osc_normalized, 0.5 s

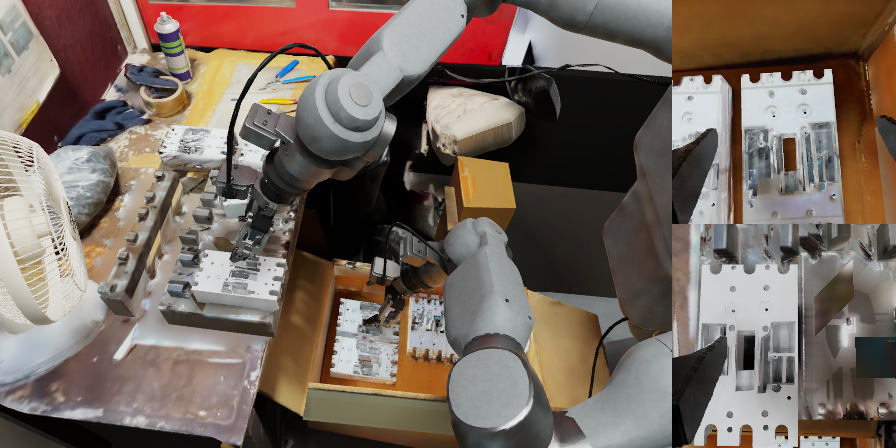R 657 56 385, 48 0 -87, 0 -100 0, 87. L 453 2 96, 53 1 -85, 1 -100 0, 87. Camera 457 451 990, 8 -58 -81, -99 -13 0

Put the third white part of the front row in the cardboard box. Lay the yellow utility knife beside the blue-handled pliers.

[0.041, -0.389, -0.027, -0.001, -0.018, 0.009, -0.74, 0.055, -0.059, 0.288, 0.009, 0.006, 0.024, -0.75]
